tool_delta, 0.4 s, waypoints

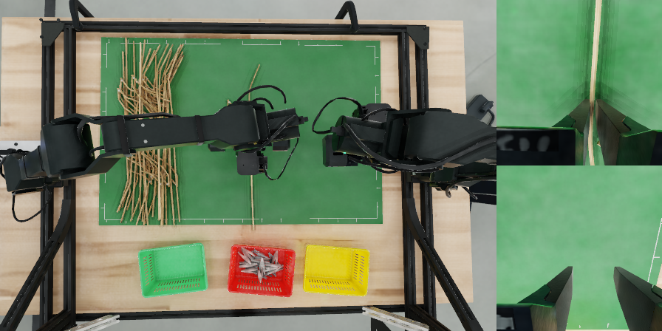R 257 586 41, 3 100 0, 100 -3 2, 29. L 26 685 83, 11 99 2, -99 11 -1, 4. Camera 703, 3 100 3, 100 -3 0

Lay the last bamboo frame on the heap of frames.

R500500500500500500501 L499496468501500500496
